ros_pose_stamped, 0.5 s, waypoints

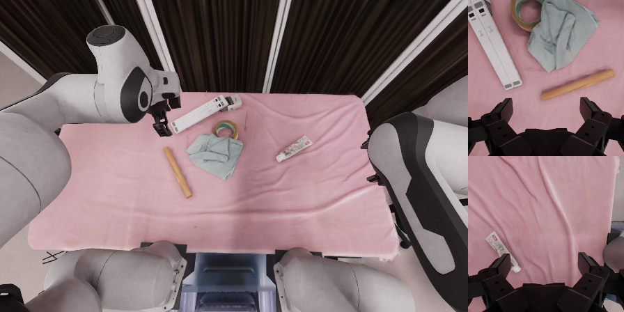R 302 -367 314, 2 -1 -100, -100 -2 -2, 85. L 437 224 254, 4 -5 -100, -98 -21 -3, 85. Camera 91 -7 858, 36 1 -93, 5 -100 0
right_pose: {position: {x: 0.3018, y: -0.3671, z: 0.3136}, orientation: {x: -0.712, y: 0.702, z: -0.009, w: 0.002}}
right_gripper: {position: 0.0850}
left_pose: {position: {x: 0.4374, y: 0.2236, z: 0.2538}, orientation: {x: 0.777, y: -0.629, z: 0.031, w: 0.007}}
left_gripper: {position: 0.0849}

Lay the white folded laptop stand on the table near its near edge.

right_pose: {position: {x: 0.2229, y: -0.4744, z: 0.3189}, orientation: {x: -0.717, y: 0.697, z: -0.006, w: -0.002}}
left_pose: {position: {x: 0.5569, y: 0.1962, z: 0.1769}, orientation: {x: 0.857, y: -0.513, z: 0.050, w: 0.028}}
